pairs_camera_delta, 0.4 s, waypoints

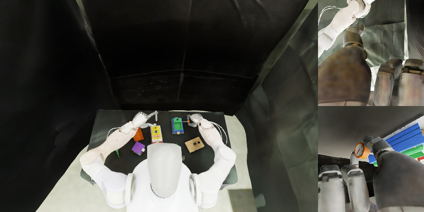R 266 140 1489, -28 33 90, 5 94 -33, 24, tips -45 -80 198, -42 -113 197, -22 -78 97, -3 -80 91, 16 -85 80. L -29 93 1241, 86 -8 51, 13 -92 -37, 81, tips -56 52 198, -55 148 198, -25 78 97, -3 80 93, 15 86 83. Camera 1352, -1 -56 -83

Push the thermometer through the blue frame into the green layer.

R: position x=-5 y=+2 z=+0 rotation rx=-0.2 ry=+0.0 rz=-0.1 grip=-24 thumb thumb_x=+0 thumb_y=+0 thumb_z=+0 index index_x=+0 index_y=+0 index_z=+0 | L: position x=+0 y=+0 z=+0 rotation rx=+0.0 ry=+0.0 rz=-0.1 grip=+2 thumb thumb_x=+0 thumb_y=+0 thumb_z=+0
